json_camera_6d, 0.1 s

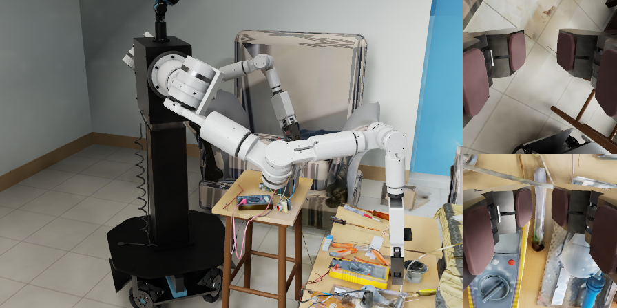R 513 387 1548, 12 95 30, -31 32 -89, 31. L 319 -29 2460, 31 95 2, 20 -4 -98, 40. Base. Camera 956, 0 -94 -34
{"right": {"position": [0.513, 0.387, 1.548], "rotation": [0.944, -0.010, -0.329, -0.308, 0.324, -0.895], "gripper": 0.031}, "left": {"position": [0.319, -0.029, 2.460], "rotation": [0.929, -0.312, 0.201, 0.198, -0.043, -0.979], "gripper": 0.040}, "base": [0.000, 0.000, 0.000]}

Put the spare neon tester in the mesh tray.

{"right": {"position": [0.513, 0.393, 1.553], "rotation": [0.947, -0.010, -0.321, -0.300, 0.324, -0.897], "gripper": 0.035}, "left": {"position": [0.319, -0.029, 2.460], "rotation": [0.928, -0.313, 0.201, 0.198, -0.043, -0.979], "gripper": 0.040}, "base": [0.000, 0.000, 0.001]}
